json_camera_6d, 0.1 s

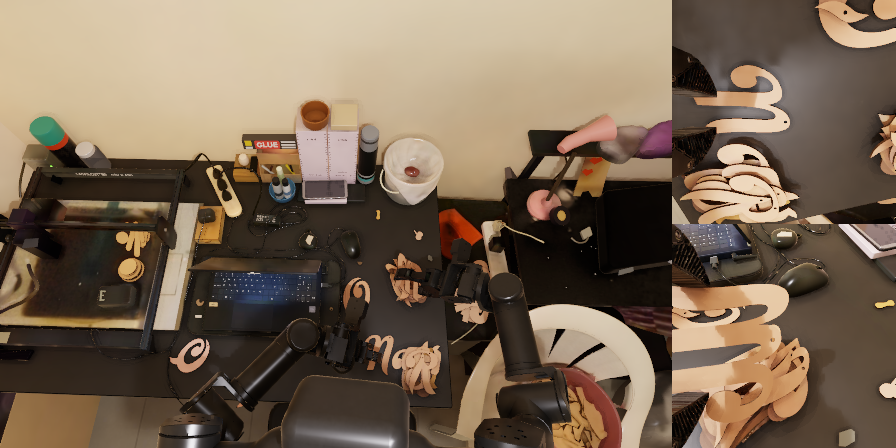R 211 177 1280, -51 11 85, 78 49 40, 89. L 101 379 1229, 41 38 83, 88 9 -47, 27. Camera 1344, -1 -43 -90
{"right": {"position": [0.211, 0.177, 1.280], "rotation": [0.370, -0.866, 0.337, 0.777, 0.487, 0.399], "gripper": 0.089}, "left": {"position": [0.101, 0.379, 1.229], "rotation": [0.254, -0.922, 0.293, 0.877, 0.092, -0.472], "gripper": 0.027}}

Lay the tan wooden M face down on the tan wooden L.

{"right": {"position": [0.214, 0.170, 1.295], "rotation": [0.359, -0.882, 0.305, 0.840, 0.448, 0.305], "gripper": 0.079}, "left": {"position": [0.107, 0.386, 1.240], "rotation": [0.289, -0.908, 0.303, 0.924, 0.182, -0.338], "gripper": 0.027}}
